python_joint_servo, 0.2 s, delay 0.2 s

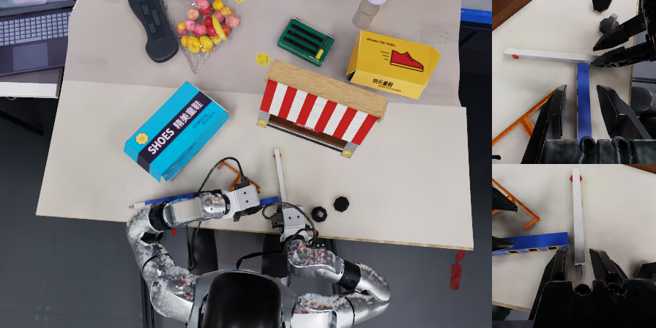R joints -24 -57 43 -56 92 31 -74, 229 -79 28, 74 21 -64, 28 -96 1, 27. L joints -44 46 -25 -40 -70 73 -4, 232 -1 54, 27 -71 -65, -93 -37 1, 35. Camera 154 24 919, 19 3 -98, 17 -99 1
right.servo_j([-0.420, -0.993, 0.756, -0.981, 1.599, 0.540, -1.289])
right.gripper.move(0.027)
left.servo_j([-0.765, 0.807, -0.437, -0.698, -1.227, 1.274, -0.073])
left.gripper.move(0.035)

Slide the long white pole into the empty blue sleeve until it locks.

right.servo_j([-0.355, -0.976, 0.786, -0.944, 1.488, 0.535, -1.218])
right.gripper.move(0.026)
left.gripper.move(0.034)
